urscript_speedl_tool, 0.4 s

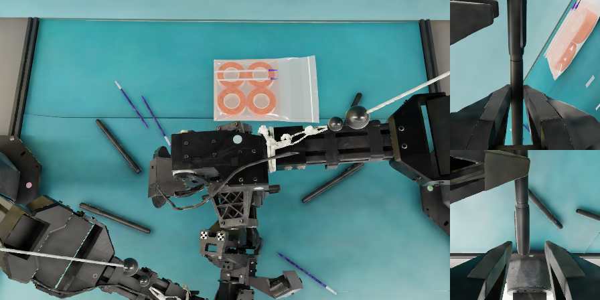R 57 654 148, 50 86 3, -4 -1 100, 26. L 19 704 134, 10 -8 99, 46 89 3, 8. Camera 801, 0 95 30, 100 0 0

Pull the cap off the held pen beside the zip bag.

speedl(in_tool([-0.001, -0.001, -0.001, 0.00, 0.00, 0.00]), a=5) # right
rq_move(146) # right
speedl(in_tool([-0.001, 0.001, -0.002, 0.00, 0.00, 0.00]), a=5) # left
rq_move(255) # left
